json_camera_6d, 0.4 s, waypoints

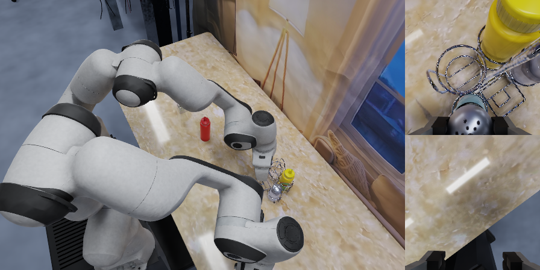R 107 340 795, -25 50 83, -24 80 -55, 52. L 250 117 1119, 20 61 77, -24 79 -56, 37. Camera 1082, -1 -57 -82
{"right": {"position": [0.107, 0.340, 0.795], "rotation": [0.938, 0.338, 0.076, -0.242, 0.797, -0.554], "gripper": 0.052}, "left": {"position": [0.250, 0.117, 1.119], "rotation": [0.950, 0.073, -0.303, -0.240, 0.791, -0.563], "gripper": 0.037}}

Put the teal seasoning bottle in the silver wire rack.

{"right": {"position": [0.107, 0.340, 0.795], "rotation": [0.938, 0.338, 0.077, -0.242, 0.797, -0.554], "gripper": 0.052}, "left": {"position": [0.250, 0.121, 1.123], "rotation": [0.950, 0.072, -0.304, -0.240, 0.790, -0.565], "gripper": 0.054}}
